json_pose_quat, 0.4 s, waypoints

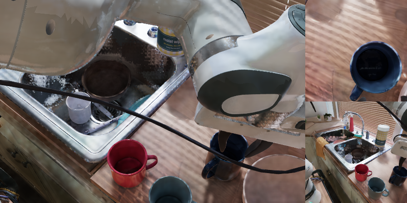R 439 -326 148, 2 10 -99, 42 -90 -9, 45. Camera 75 -394 716, 50 38 -78, 61 -79 0
{"arm": {"position": [0.439, -0.326, 0.148], "rotation": [0.049, -0.976, -0.212, -0.021], "gripper": 0.045}}

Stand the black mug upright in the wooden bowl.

{"arm": {"position": [0.486, -0.346, 0.142], "rotation": [0.034, -0.919, -0.393, 0.016], "gripper": 0.046}}
